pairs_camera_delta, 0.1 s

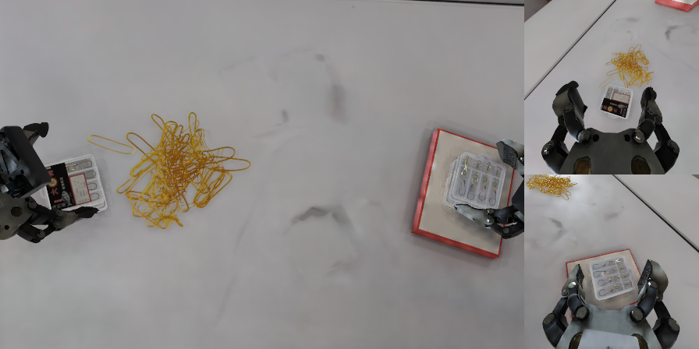R 299 1 896, -76 -47 46, 58 -80 14, 101. L -235 -5 779, 64 -41 65, 53 85 1, 101. Camera 883, 14 -26 -95

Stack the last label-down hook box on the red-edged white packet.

R: position x=+6 y=-5 z=-24 rotation rx=+0.1 ry=-0.1 rz=+0.2 grip=+1 | L: position x=-9 y=+5 z=-22 grip=+1
